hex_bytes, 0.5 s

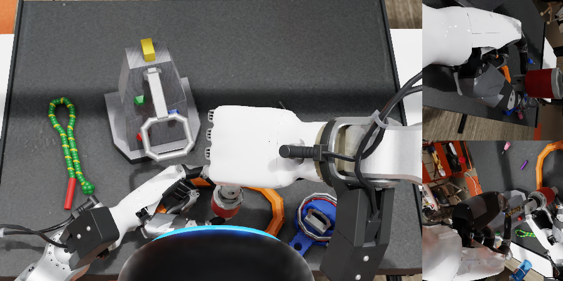R 54 632 255, -1 97 26, -100 -3 5, 5, tips 5 91 178, -5 113 175, -14 82 116, -32 84 115, -51 89 116. L 36 752 250, 99 0 -15, -15 -7 -99, 27, tips -3 -76 183, -12 -122 179, -21 -81 116, -38 -83 114, -56 -87 113. Camera 861, 3 91 42, 100 -3 0

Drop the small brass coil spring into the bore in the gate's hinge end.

81080C8817EB7EE7FFFFF800800800800800800800800800800800800800800800800800800800800800FFF800800800800800800800800800800800800800800800
